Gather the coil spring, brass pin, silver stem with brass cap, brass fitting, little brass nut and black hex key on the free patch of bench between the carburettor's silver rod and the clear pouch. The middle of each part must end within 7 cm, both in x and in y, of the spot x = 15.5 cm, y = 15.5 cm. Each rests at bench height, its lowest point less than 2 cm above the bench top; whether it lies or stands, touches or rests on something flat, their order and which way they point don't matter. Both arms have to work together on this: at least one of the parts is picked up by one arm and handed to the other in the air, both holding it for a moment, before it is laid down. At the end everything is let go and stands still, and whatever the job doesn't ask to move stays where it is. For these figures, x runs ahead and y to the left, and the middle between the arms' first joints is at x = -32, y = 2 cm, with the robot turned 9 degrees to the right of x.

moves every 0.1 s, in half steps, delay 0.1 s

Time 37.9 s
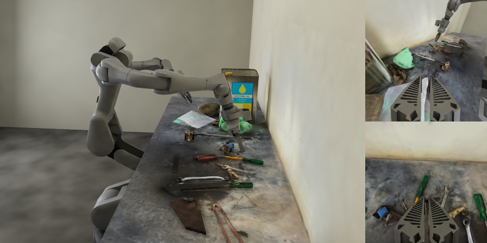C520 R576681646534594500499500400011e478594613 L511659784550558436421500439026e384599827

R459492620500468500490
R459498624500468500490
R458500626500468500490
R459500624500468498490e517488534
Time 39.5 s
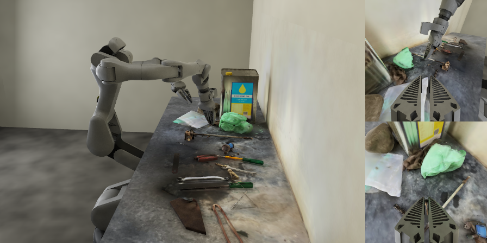C520 R545683743522594527578500438011e485592656 L511659784550558436421500439026e384599827

R483566530500484500490
R488552521500488500490
R495542510
R497534506
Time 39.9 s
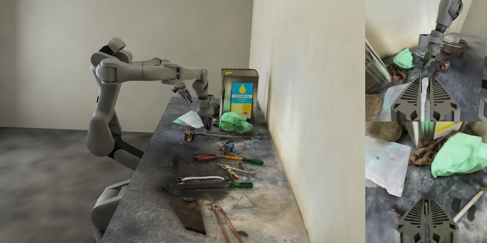C520 R542694749518594528585500447011e483596662 L511659784550558436421500439026e384599827

R500522500
R500510500
R502506500
R500506498
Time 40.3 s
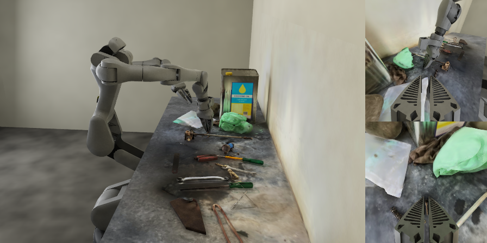C520 R541697749518594529585500447011e482598663 L511659784550558436421500439026e384599827

R500506498
R502506498
R502504498
hold
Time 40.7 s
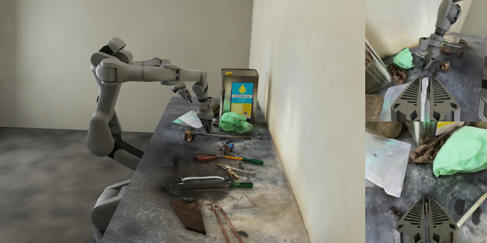C520 R541697749518594528585500447011e482598664 L511659784550558436421500439026e384599827

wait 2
R500500500500500500514
R500498500500500500510
R500478498500500500508
R500456498
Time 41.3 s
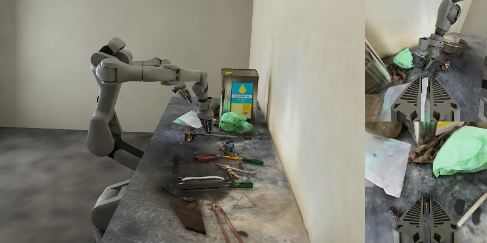C520 R541697749518594528585500447019e482597663 L511659784550558436421500439026e384599827

R510424479500510500508
R520408460500518500508
R541428416500522500505
R554450387500524500500
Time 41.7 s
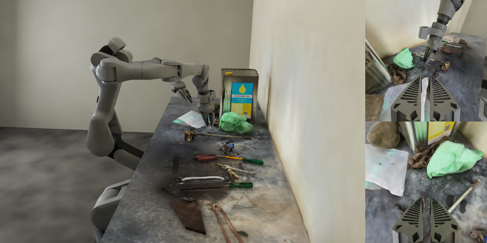C520 R544684743520594527580500440025e485592657 L511659784550558436421500439026e384599827

R560474372500526500500
R560486372500524500500
R560492374500524500500
R560492374500524500500
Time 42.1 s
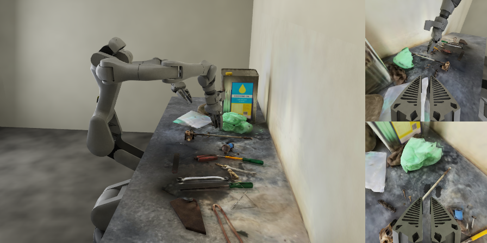C520 R555680718524594523569500427025e486590641 L511659784550558436421500439026e384599827

R558494373500526500500
R558496369500526500500
R558506371500526500500
R556514373500526500500
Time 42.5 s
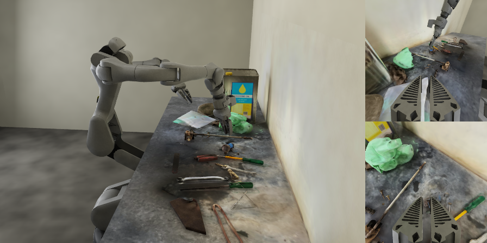C520 R567680693528594519555500417025e485590630 L511659784550558436421500439026e384599827

R545532396500522500500
R537550417500520500500
R522552448500516500500
R511546469500512500500
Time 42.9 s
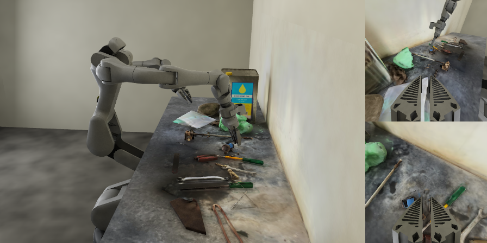C520 R576687674531594514542500409025e483593626 L511659784550558436421500439026e384599827

R505528486500506500500
R501510494
hold
hold
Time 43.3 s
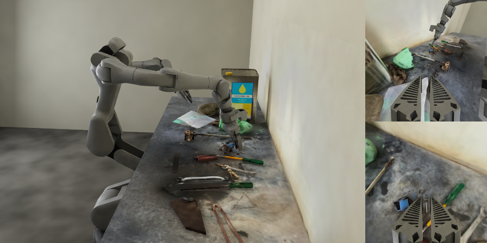C520 R577691671532594513538500408025e483596626 L511659784550558436421500439026e384599827

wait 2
R500516500
R498530500
R496536500
R498532502
R500518502
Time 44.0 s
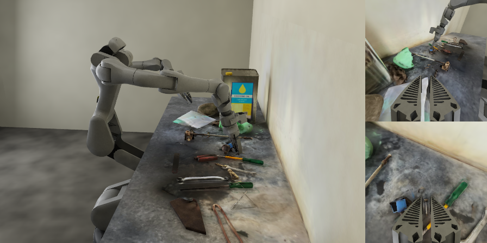C520 R577697671532594513538500408025e482598626 L511659784550558436421500439026e384599827

R500508500
R500502500500500500474
R500502500500500500474
R500500500500500500488
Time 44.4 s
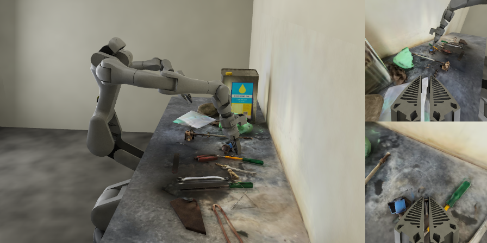C520 R577698671532594513538500408013e482599627 L511659784550558436421500439026e384599827

R500500500500500500488
R500500500500500500488
R500488500
R500476500
R500456500
R502442502
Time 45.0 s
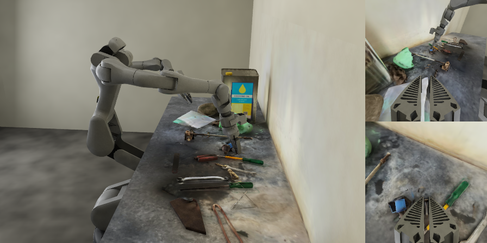C520 R577696670532594512538499408013e482598626 L511659784550558436421500439026e384599827

R502458502
R502480502
R500492502
R500494504
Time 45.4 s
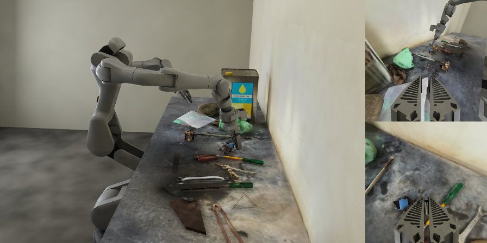C520 R577691670532594512538499408013e483595625 L511659784550558436421500439026e384599827

R500494504
R500494504
R500494502
hold
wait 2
